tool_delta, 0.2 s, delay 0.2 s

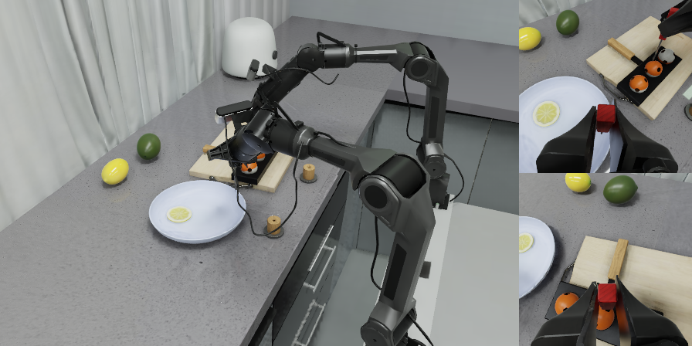R -27 602 1148, -67 74 -4, 4 9 100, 13. L -54 585 933, -30 68 67, 92 1 40, 13. Camera 747, 0 56 83, 100 0 0

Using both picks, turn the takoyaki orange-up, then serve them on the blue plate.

R506499493500502500487 L500500500500500500487
